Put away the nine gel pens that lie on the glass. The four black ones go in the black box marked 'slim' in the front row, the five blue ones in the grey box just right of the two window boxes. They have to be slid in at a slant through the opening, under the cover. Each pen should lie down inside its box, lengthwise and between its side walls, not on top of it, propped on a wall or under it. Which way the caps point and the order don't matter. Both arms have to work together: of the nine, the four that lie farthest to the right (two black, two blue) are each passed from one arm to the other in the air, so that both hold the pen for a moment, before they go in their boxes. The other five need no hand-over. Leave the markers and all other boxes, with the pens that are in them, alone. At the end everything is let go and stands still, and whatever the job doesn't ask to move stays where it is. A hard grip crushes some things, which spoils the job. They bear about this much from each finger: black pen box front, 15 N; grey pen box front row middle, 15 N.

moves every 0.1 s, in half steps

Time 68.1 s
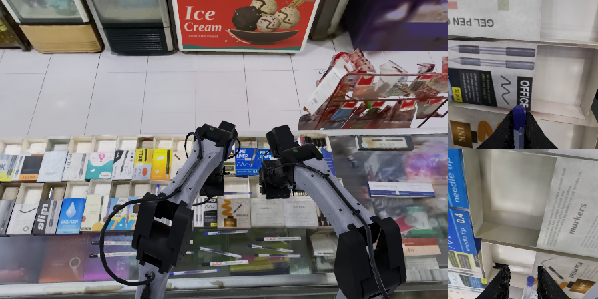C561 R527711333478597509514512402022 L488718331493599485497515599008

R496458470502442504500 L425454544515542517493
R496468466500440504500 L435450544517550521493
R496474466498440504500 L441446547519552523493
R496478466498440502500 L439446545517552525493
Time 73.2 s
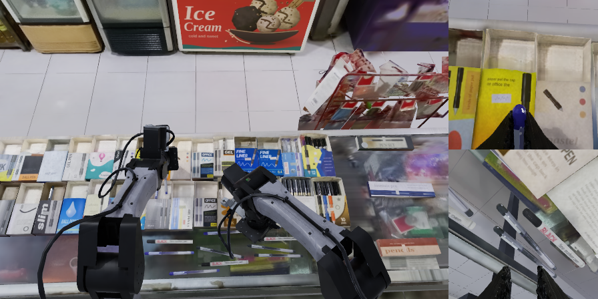C561 R527713304516598488565499576022 L452716364496581559600500507008

R506488496 L491490514506500500493
R506488494 L491494510
R504488494 L491494510
R504488496 L491494510
R504488496 L491494510
R504488496 L491494510
R504488496 L491494510
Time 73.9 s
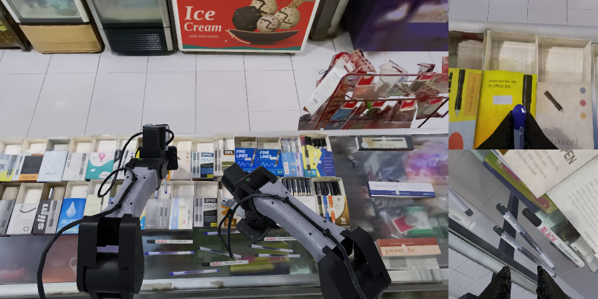C561 R527713304516598489565498576022 L452715365496581559600500507008

R504488496 L495494510
R504490496 L497494510
R504494494 L500494508
R504498494 L500494508
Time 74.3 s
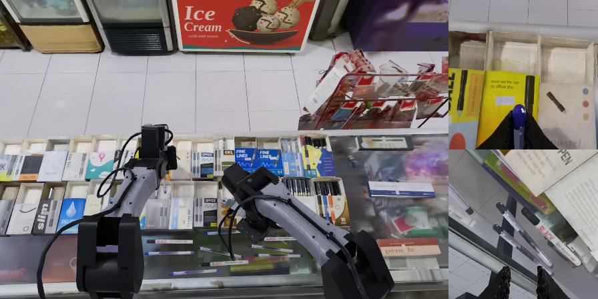C561 R527711304515598491564497577022 L451715365496581559600500507008

R504500494 L500494508
R504500494 L500494508
R504500494 L500494508
R505502488498486498500 L500494508
R503504480500470498500 L500494508
R501504476502458498500 L500494506
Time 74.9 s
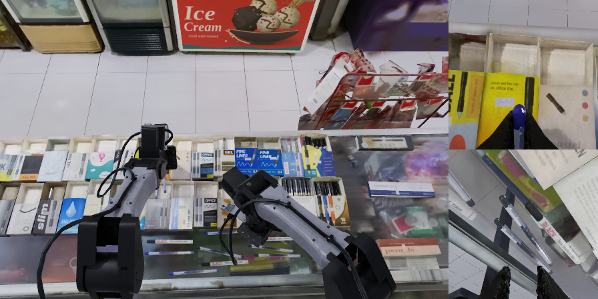C561 R527712302517598491557497582022 L451715365496580560600500507008

R497504480504452498500 L500496506
R495506488506450500500 L500496506
R495508490506448500500 L500496506
R495514490508448502500 L500496506
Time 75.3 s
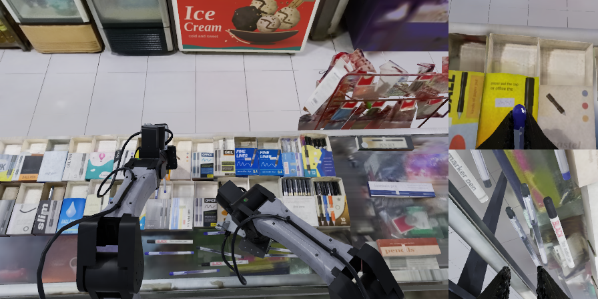C561 R527712298520598497534496594022 L451715365496580560600500507008

R492520492508448502500 L500496506
R492536496508458504500 L500496504
R490546503506468504500 L500496504
R487548509506478504500 L500496502
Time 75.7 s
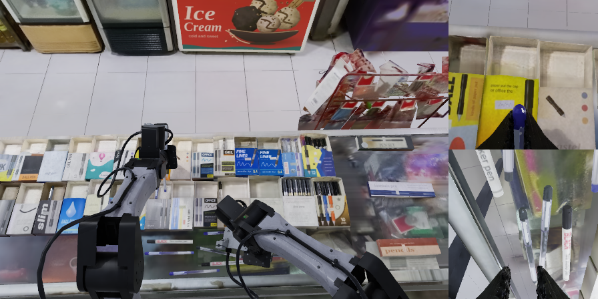C561 R527717294520598502514495599022 L452715366496580560600500507008

R485540513506484504500
R485536513506490504500
R487534511504494504500
R489534509
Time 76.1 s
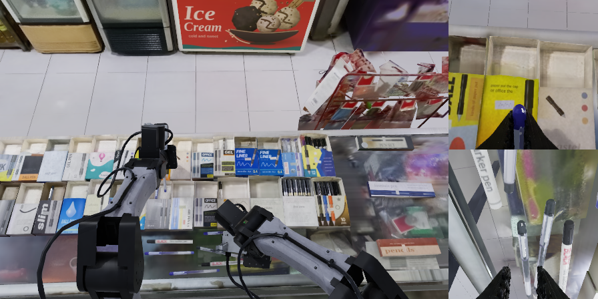C561 R526721295518598505509493599022 L452715366496580560600500507008

R491532510
R492534508
R494536508
R494536506
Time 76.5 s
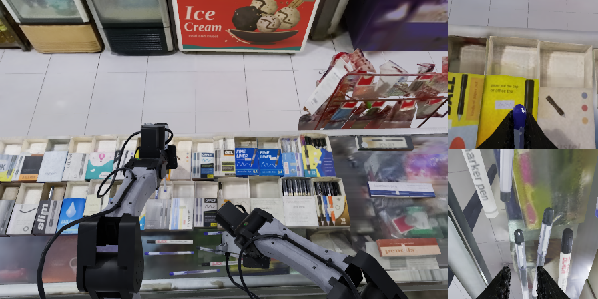C561 R526723296517598506508492599022 L452715366496580560600500507008

R496530504
R496526504
R496522504
R498522502
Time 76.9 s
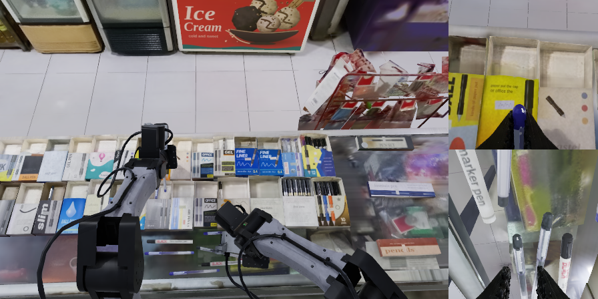C561 R526724296516598507508492599022 L452715366496580560600500507008

R498520502
R498520502
R498520502
R498520502
R500520500
R500520500
R498518502
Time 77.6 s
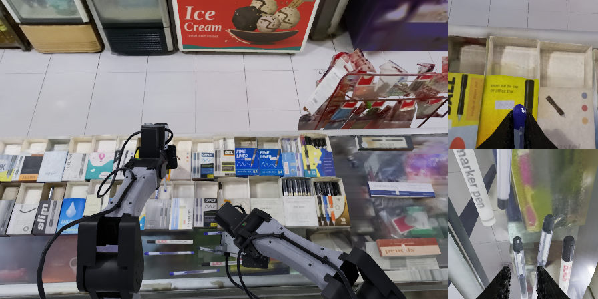C561 R526725296517598506508492599022 L452715366496580560600500507008

R498514502
R498514502
R500512500
R498512500
R500512500
R500512502
R500512500
R498512500
R498512500
R500512500
R500512502
R498512500
R500512500
R500512502
R500512500
R500512500
R500512500
R500512500
R498512500
R500512500
R500508500
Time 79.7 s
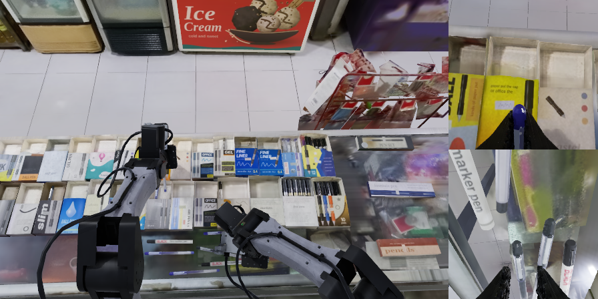C561 R525726296517598506508493599022 L452715366496580560600500507008

R500504500
R500504500
R500504500
R500504500
R506514496496502496500 L505518488492498496493
R513524491492502492500 L509536474482496491493
R515528489491502489500 L511554449469496490493
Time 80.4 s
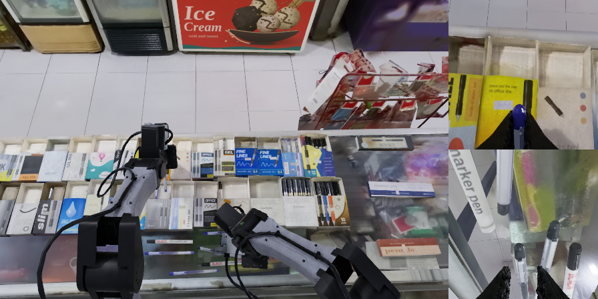C561 R526728295520598504508495600022 L452715365497580560600499507008

R513526491492502492500 L510572424456496492493
R508516494494502494500 L508570424456496492493
R506514494496502494500 L508570422454496493493
R508516494494502494500 L509568418454496493493
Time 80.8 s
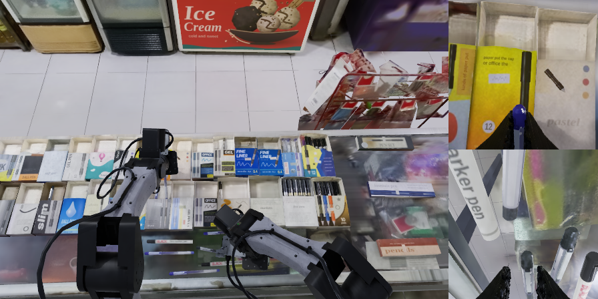C561 R527731294523597501508498600022 L453719359499586550600497507008

R508520492494502492500 L506562424458496494493
R510522493492502492500 L506558428462496494493
R508516494494502494500 L505550440468496494519
R506514494494502494500 L505546448470496496519
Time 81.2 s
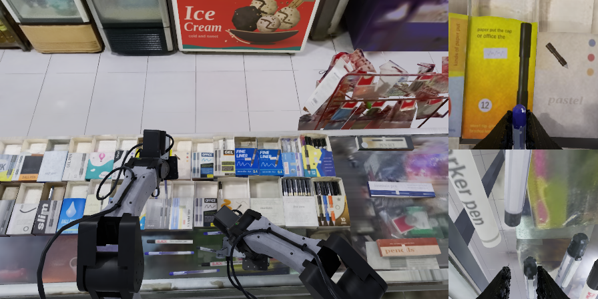C561 R528732294525597499507499600022 L453722355500590543600497507018

R508514494494502494478 L504526472480496497515
R508514494494502494478 L502506494488496497500
R507514488492504496492 L499490514488494499500
R505512486492504498493 L497488520482492503500
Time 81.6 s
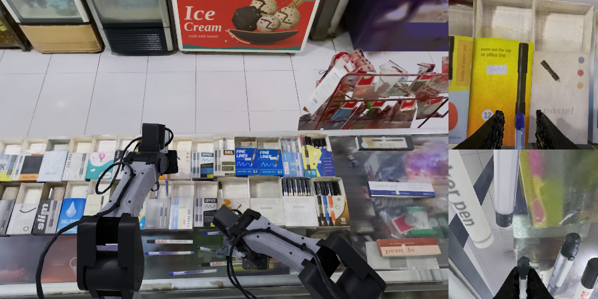C561 R528732295526597501507497600008 L453716360500588547600496507026

R496488496500504506493 L495516514470492504500
R488466503507502514493 L494548500461492508500
R488442503507502514493 L496570472460492506500
R488426503507502514493 L495576452462494506500
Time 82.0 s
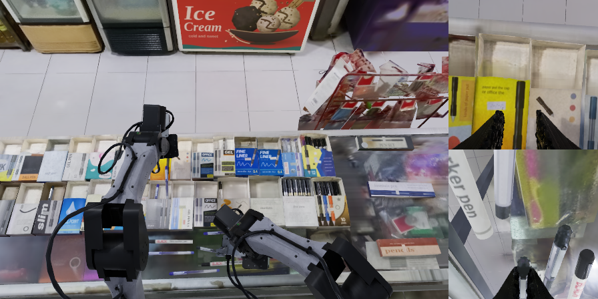C561 R527729295523597504507494600008 L453714368500590543600497507026

R492424500502504508493 L495564446466494506500
R496430496 L497552454472494504500
R498440494 L496550458476494505500
R502446492 L496548462476494505500
